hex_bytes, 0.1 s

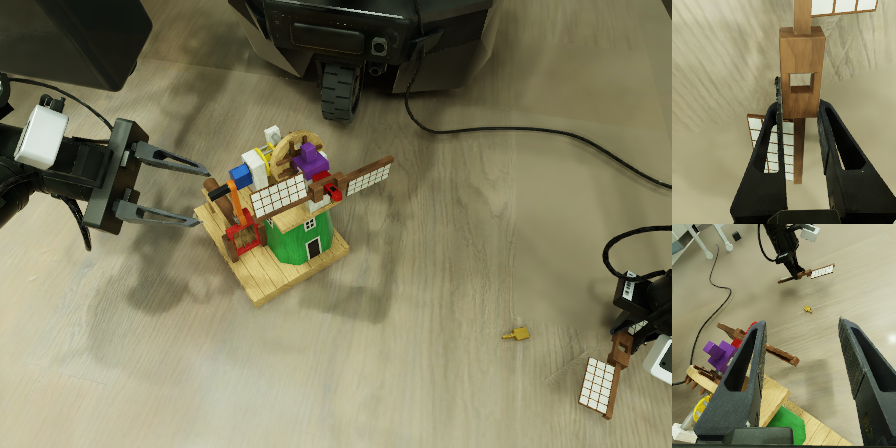R -139 361 288, 98 8 -21, -22 40 -89, 44. L 374 583 240, -11 99 0, -87 -9 49, 19. Camera 642, 0 82 58, 100 0 0

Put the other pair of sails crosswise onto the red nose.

8008008008008008008CF8148477F17BB81E85AFFF
